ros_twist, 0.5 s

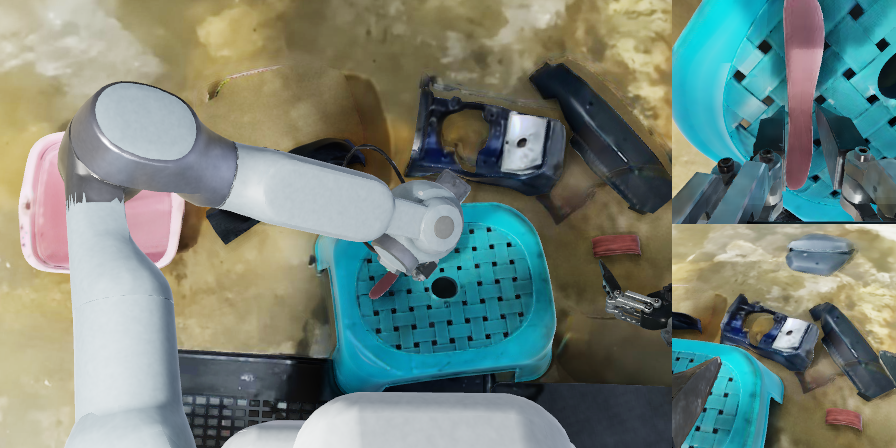R 306 -331 389, 79 21 -58, 28 -96 3, 101. L 313 -41 205, 0 1 -100, -61 -79 0, 20. Camera 107 52 1444, 21 0 -98, 2 -100 0

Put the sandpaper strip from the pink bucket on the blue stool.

right_twist: {linear: {x: 0.000, y: 0.000, z: 0.000}, angular: {x: 0.00, y: 0.00, z: 0.00}}
right_gripper: {position: 0.101}
left_twist: {linear: {x: 0.002, y: 0.001, z: -0.013}, angular: {x: 0.00, y: 0.00, z: 0.00}}
left_gripper: {position: 0.000}
